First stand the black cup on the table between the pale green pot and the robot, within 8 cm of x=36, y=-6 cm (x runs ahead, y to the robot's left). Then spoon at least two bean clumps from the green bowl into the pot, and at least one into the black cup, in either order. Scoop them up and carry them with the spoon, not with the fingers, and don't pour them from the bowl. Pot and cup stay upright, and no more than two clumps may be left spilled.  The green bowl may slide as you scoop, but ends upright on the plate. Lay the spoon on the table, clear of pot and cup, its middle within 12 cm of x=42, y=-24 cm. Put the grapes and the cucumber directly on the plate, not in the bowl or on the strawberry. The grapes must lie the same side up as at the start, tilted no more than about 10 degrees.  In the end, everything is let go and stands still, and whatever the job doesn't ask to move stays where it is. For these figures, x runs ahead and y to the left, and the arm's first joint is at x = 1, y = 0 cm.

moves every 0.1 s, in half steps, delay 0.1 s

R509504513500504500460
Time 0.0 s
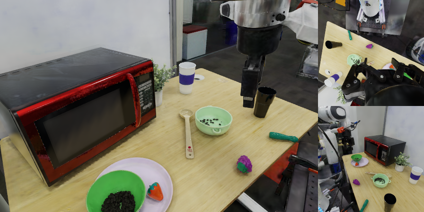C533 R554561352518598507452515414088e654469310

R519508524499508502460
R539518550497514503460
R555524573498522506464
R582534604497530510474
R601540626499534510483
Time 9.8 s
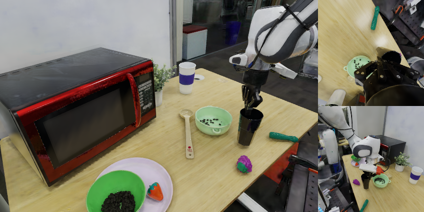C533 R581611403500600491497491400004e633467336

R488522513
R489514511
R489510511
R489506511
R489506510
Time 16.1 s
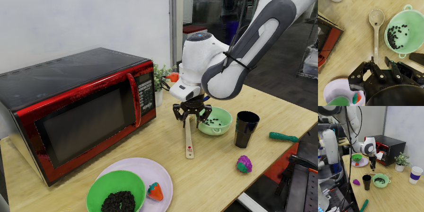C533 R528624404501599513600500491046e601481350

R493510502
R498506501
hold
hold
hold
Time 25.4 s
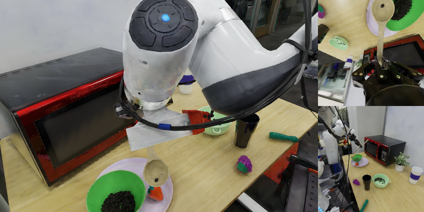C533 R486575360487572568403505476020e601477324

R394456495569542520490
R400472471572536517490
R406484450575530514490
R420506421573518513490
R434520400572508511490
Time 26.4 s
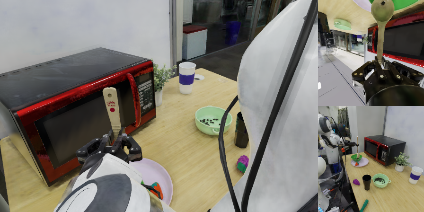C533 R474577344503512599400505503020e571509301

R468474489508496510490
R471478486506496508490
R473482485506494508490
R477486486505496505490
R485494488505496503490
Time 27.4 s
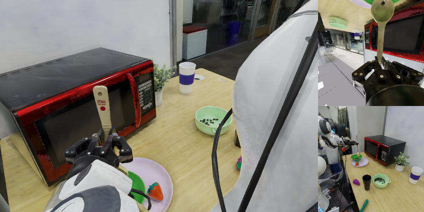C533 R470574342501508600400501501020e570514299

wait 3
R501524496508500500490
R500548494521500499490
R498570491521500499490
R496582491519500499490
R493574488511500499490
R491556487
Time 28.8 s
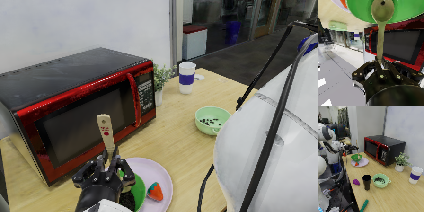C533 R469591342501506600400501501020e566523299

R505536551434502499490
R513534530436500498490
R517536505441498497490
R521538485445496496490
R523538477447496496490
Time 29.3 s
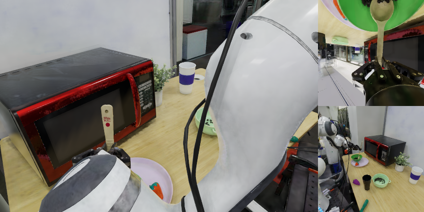C533 R467595350502538593400499502020e568513309

R521542497443496495490
R522548520437496496490
R521554539433496497490
R523558545430496498490
R525560540430496498490
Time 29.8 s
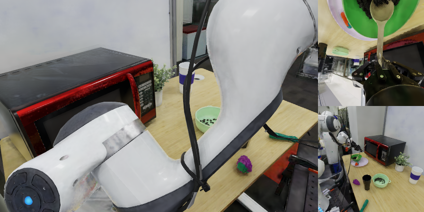C533 R467602356501566575400500502020e571505320

R525560531432496499490
R522556525434496499490
R520552520436496500490
R517544515436496500490
R515536512439496503490
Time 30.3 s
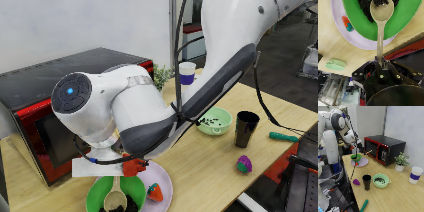C533 R468614365502589545400501502020e574501336

R510522501454496502490
R507518498454496502490
R506518491454496502490
R503518490458496503490
R499514498453498504490
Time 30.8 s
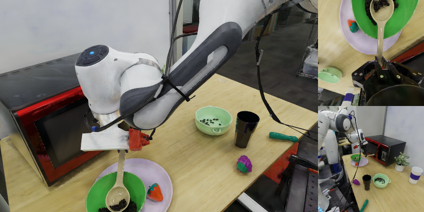C533 R470617368502598519400502501020e576501347

R496512501449498505490
R490508497459498506490
R487498501457500505490
R487490494453500504490
R489486489454500502490
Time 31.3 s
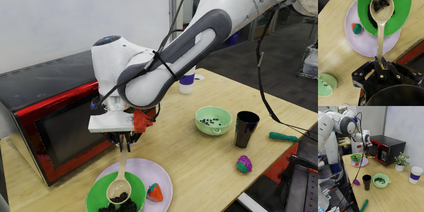C533 R471619370501600494400501501020e578504356

R487484493458500503490
R487488493470500502490
R489494489481498503490
R489496487487498501490
R490496485491500502490
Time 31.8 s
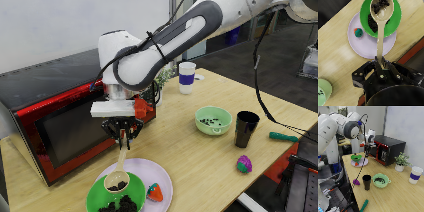C533 R471618370500598479400500500020e579507361

R491494487492500500490
R494492490494500500490
R495494495
R497496497
hold
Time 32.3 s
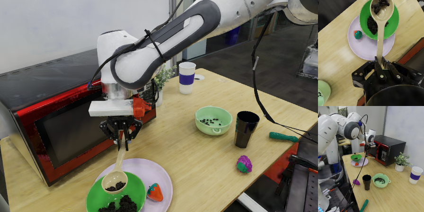C533 R470617369500597477400500500020e579508361

hold
hold
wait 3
R530498510500508500490
R561498520502516501490
R606496536502526501490
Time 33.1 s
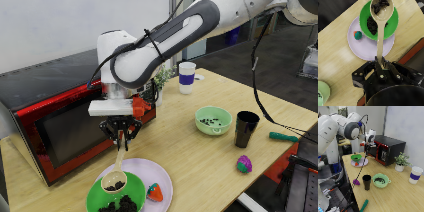C533 R471617369500597475400500502020e581506362

R645490547506534500490
R672484552509540498490
R689480552511542497490
R693478553513542497490
R694480556513542497490
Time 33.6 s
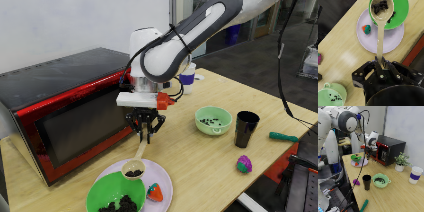C533 R493617380495597475402500521020e593493363

R690480563516540496490
R684480570516538496490
R674480579516534496490
R663480587515532498490
R649482593515526498490
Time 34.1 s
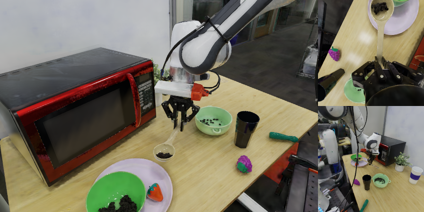C533 R522615394494598481409502542020e607481358

R637482598513522497490
R629484600513520497490
R622484601513518497490
R618486602513516497490
R618486602513516497490
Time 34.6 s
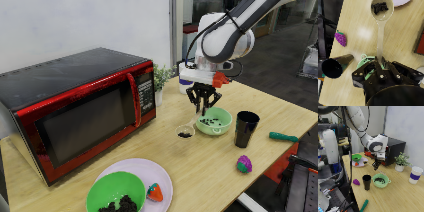C533 R543614415494599487416502554020e615477357

R618486602514516495490
R618486602514514495490
R615486603514514493490
R612486606514514493490
R607478605520512489490
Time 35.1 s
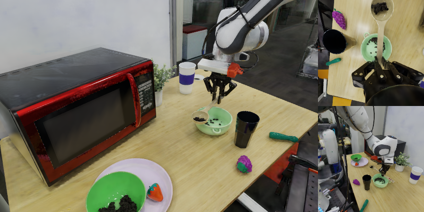C533 R564612434495600492422501563020e619477359

R601474601523512483490
R583464584531510475490
R567456567539510469490
R542450544547508463490
R525444523550506461490
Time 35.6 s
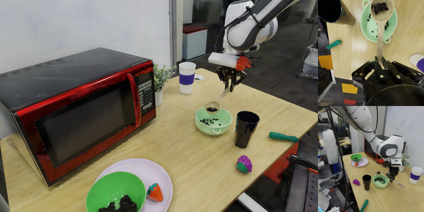C533 R580607451512599509426503567020e621476359

R511442505551506462490
R511442489549506463490
R511446476550506461490
R506446469548506461490
R498450460548508461490
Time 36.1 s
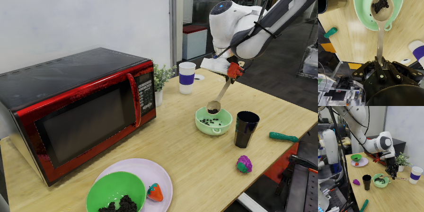C533 R579599452537585536428502569020e618475354

R491452456547508463490
R481452454548506461490
R473454454548504461490
R464460455548504461490
R455466459548504459490
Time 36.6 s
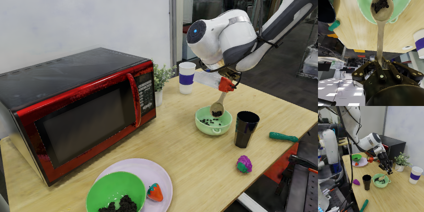C533 R577589441560560553432502574020e610476350

R448472461546504458490
R441478464546504458490
R435486466544504458490
R430490467545504456490
R426498468545502456490
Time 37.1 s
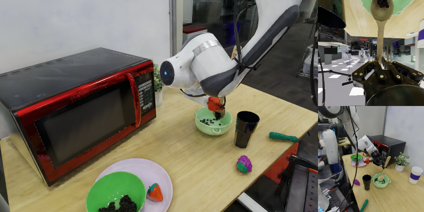C533 R568583431575525561437502577020e594486350

R424504467545502454490
R430510475539502461490
R436514483534502466490
R455512498524500479490
R470506511517498490490
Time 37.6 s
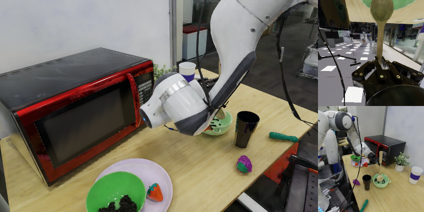C533 R558584422579492560440502580020e577502350

R481498516511496497490
R487492517508496500490
R490492516506494502490
R490494514506494502490
R493498511504494501490
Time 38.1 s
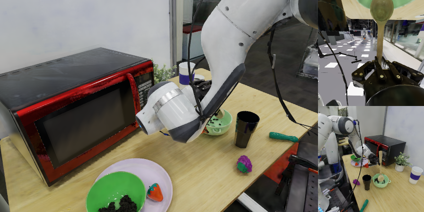C533 R557584424579489560440500580020e574507350

R496500507
R497504503
R499506502
R499506502
R501504502
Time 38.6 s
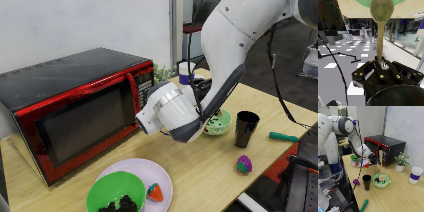C533 R556584424579488561439499579020e574507350

hold
hold
hold
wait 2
R513474506494496507490
R523448514489492511490
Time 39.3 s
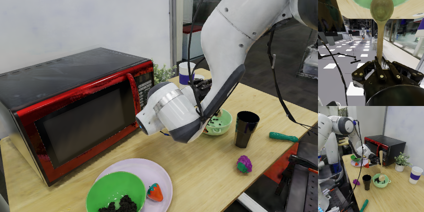C533 R556584425578489561438499579020e576504349

R528406518480482522490
R532370519471474530490
R495380478473468524490
R457404435477464517490
R418446396485462509490
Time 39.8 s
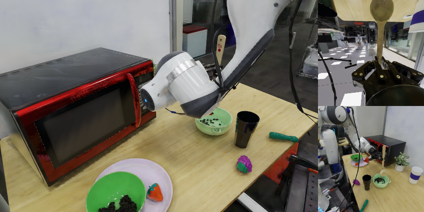C533 R555570427571505570430497571020e586490346

R392478378492462500490
R379494377495464497490
R377498385497466495490
R376494389500470494490
R372490391502472494490
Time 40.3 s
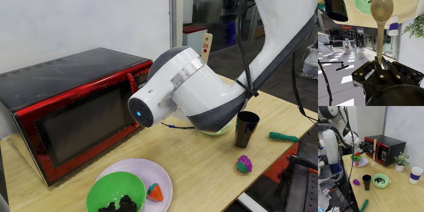C533 R533566403549511587413497549020e590484334

R367490392502474494490
R363490391502476494490
R364492389502476494490
R364492389502476494490
R364494387500478494490
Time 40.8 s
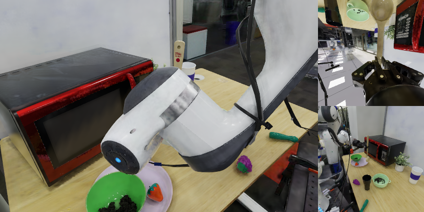C533 R509565381528511595404497529020e584489327

R364494387500478494490
R364494387502478494490
R364496387502478494490
R367500386502480494490
R369504387502480494490
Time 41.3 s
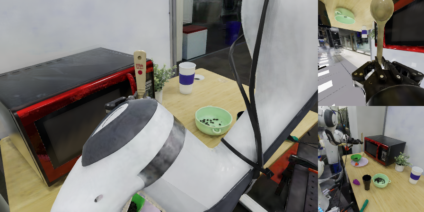C533 R484563359508510599400497508020e576497318

R396532402501486496490
R425558418503494497490
R456566447
R475562471503506495490
R488536491503508497490
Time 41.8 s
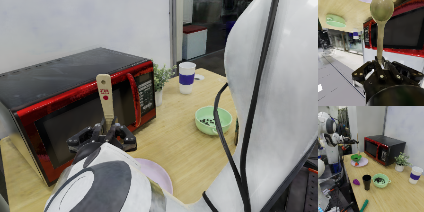C533 R470572343498509600400499498020e570508311

R494514500502508499490
R497498503502508499490
R499492502502508499490
R500492500502508499490
R502494501502506499490
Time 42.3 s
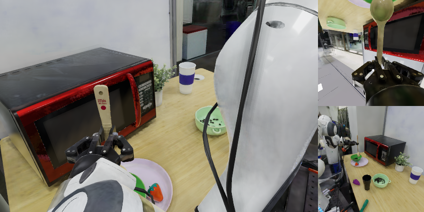C533 R470574343499508600400498499020e567512310

hold
hold
hold
hold
hold
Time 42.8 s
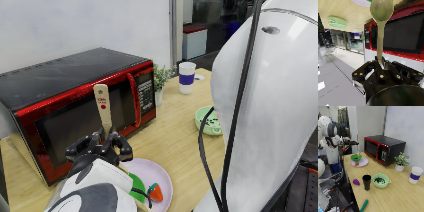C533 R470574343501508600400499501020e567515309

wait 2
R500524492510500501490
R499546481521500499490
R497568481523500500490
R496580482518500501490
R495574486511500505490
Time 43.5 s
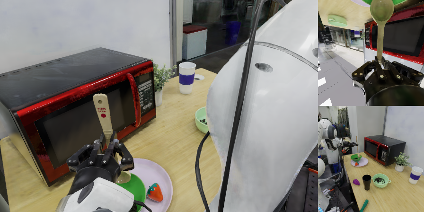C533 R470581340501499600400502501020e565521306

R496558491504500507490
R494542498496500507490
R495532503488502507490
R495530517473502507490
R498536531459502508490
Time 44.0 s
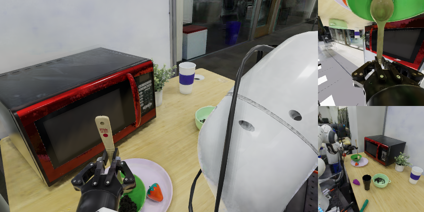C533 R470589339501499600400502501020e563527306

R500538546447502507490
R507532553440500507490
R515528545438500506490
R521534530439498504490
R526534495449498505490
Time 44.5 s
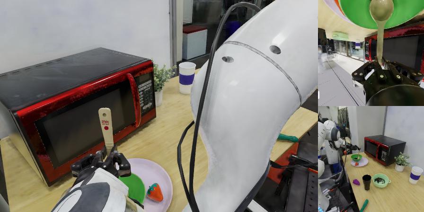C533 R467594348503529596400500503020e564519314

R531528463462496504490
R530532471458496503490
R528538489451498504490
R525546521441500503490
R526552544435500502490
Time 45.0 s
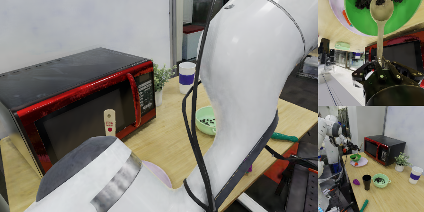C533 R468598348502551586400500503020e567510323

R526556548433498503490
R528558545435498503490
R528556534437498504490
R528554526439500503490
R528552520439500503490
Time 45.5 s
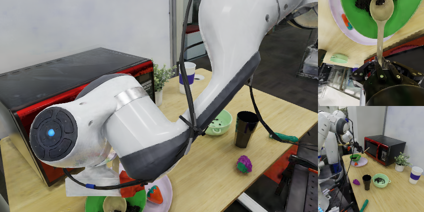C533 R468608360502579561400500503020e573504340

R526548517439500503490
R523540514439500503490
R520532510443500504490
R516522500456500503490
R512520495458502503490
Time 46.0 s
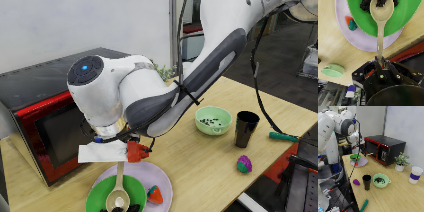C533 R470616368502595532400501502020e577504353

R511518489456502503490
R507516487460502504490
R504510493455504505490
R500506494449504505490
R496494493445504504490
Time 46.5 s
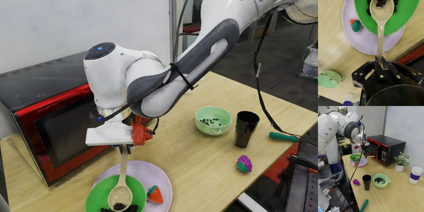C533 R472619368503599511400502501020e580506361

R493486494443504505490
R492482492451504504490
R495482486458504503490
R494484482471504501490
R495486478481504501490
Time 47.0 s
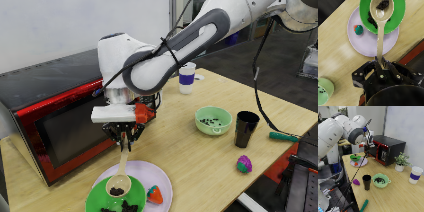C533 R472619370500598482400501501020e583511370

R497488479488504499490
R499486481492504500490
R502486484494506498490
R501486488494506498490
R503486490496504499490
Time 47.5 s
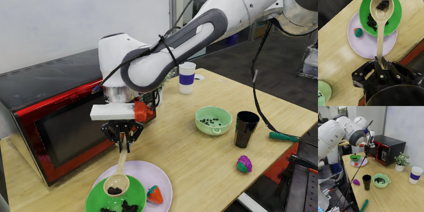C533 R471618368500598479400500501020e583512372

R503490495
R504494499
R506498502
R506498502
R504500499
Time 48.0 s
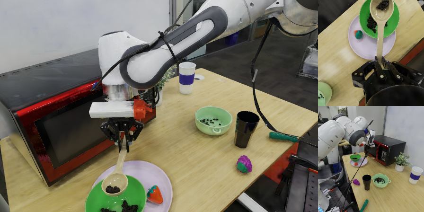C533 R471617368500597477400500502020e583512372

R504500499
R504500499
R504500499
R504500499
R504498499
hold
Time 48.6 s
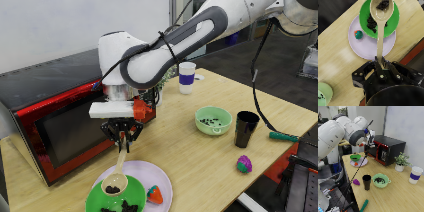C533 R471617367500597477400501503020e583512372

hold
hold
hold
R499502504
R499504504
